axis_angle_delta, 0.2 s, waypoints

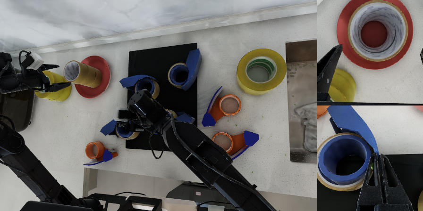R 327 152 77, 9 88 -47, 99 -11 -1, 3. L 494 392 171, 35 -39 -85, -73 -69 2, 100. Camera 277 -211 719, 12 34 -93, -3 -94 -34

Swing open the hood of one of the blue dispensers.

right position: 0.5 0.8 3.4; rotation: 0.88 -0.46 -0.13 1.2; gripper: 0.0
left position: -1.7 -1.2 1.0; rotation: -0.63 0.72 -0.29 0.3; gripper: 10.1
